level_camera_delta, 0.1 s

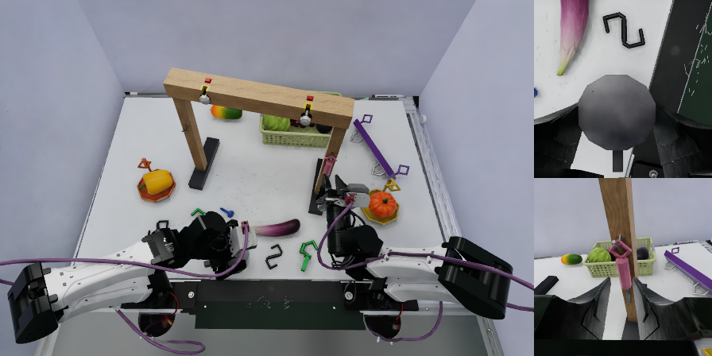R 177 720 426, 1 -23 97, 99 14 3, 30. L -73 877 266, 69 71 16, 23 0 -97, 78. Camera 944, 1 86 51, 100 -1 0

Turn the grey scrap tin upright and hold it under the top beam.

R500500500501500499504 L511487504496494491459
